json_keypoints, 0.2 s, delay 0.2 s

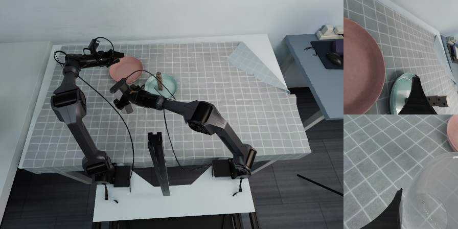R 339 229 111, 50 55 -67, 74 -67 0, 80. L 515 241 192, 50 -74 -45, -20 -60 77, 49. Camera -196 -7 937, 46 0 -89, -4 -100 -2
{"right": {"points": [279.6, 162.6, 191.2, 302.4, 262.1, 110.8, 376.5, 195.2, 111.0]}, "left": {"points": [454.8, 329.3, 245.7, 508.2, 219.9, 218.1, 521.8, 261.4, 165.2]}}

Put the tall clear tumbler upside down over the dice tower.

{"right": {"points": [274.7, 151.8, 284.8, 315.7, 243.8, 213.1, 360.1, 204.5, 212.7]}, "left": {"points": [455.0, 329.3, 245.9, 508.4, 219.7, 218.6, 522.0, 261.7, 164.9]}}
